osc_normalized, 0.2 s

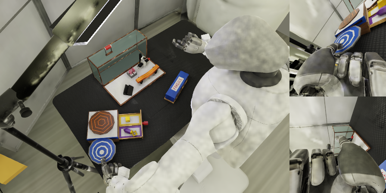R 496 -143 233, 99 7 -11, -1 -78 -62, 34, tips -42 -76 200, -38 -115 199, -18 -77 99, 1 -78 93, 19 -85 82. L 267 561 59, 94 -35 -1, -2 -3 -100, 3, tips -39 91 189, -40 101 190, -21 74 101, -1 77 95, 18 83 84. Camera -48 557 1043, 40 -33 -86, -64 -76 0

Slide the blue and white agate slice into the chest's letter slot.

[0.000, 0.000, 0.000, 0.000, 0.000, 0.000, 0.25, 0.000, 0.000, 0.000, 0.000, 0.000, 0.000, 0.000, 0.000, 0.000, 0.000, 0.000, 0.000, 0.000, 0.000, 0.000, 0.062, -0.044, 0.002, 0.000, 0.000, 0.000, 1.00, 0.000, 0.000, 0.000, 0.000, 0.000, 0.000, 0.000, 0.000, 0.000, 0.000, 0.000, 0.000, 0.000, 0.000, 0.000]
